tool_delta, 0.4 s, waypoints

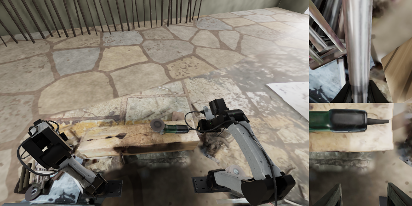R 287 641 354, -17 94 28, 98 16 7, 47. L -575 815 312, -9 100 -2, 69 8 72, 18. Camera 1002, 2 76 65, 100 -2 0

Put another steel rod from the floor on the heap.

R500500500500500500501 L564442581502513444482
